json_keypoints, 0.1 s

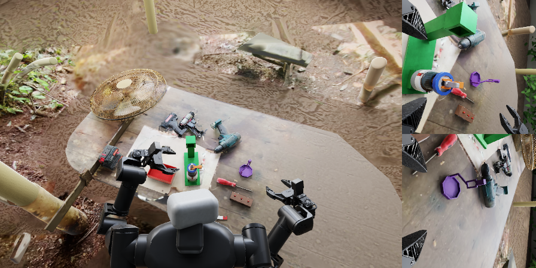R 376 -435 126, 75 34 -57, 39 -92 -3, 92. L 470 80 187, 21 -81 -55, -97 -24 -1, 92. Camera -123 -17 1357, 55 -2 -83, 0 -100 2
{"right": {"points": [286.1, -475.6, 194.7, 353.5, -383.3, 127.6, 397.7, -486.6, 124.3]}, "left": {"points": [444.6, 177.0, 252.2, 415.1, 65.9, 186.3, 524.1, 93.4, 187.0]}}

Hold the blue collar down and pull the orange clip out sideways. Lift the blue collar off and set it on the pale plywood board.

{"left": {"points": [445.2, 138.3, 251.2, 400.8, 37.0, 178.3, 512.5, 50.0, 178.9]}}
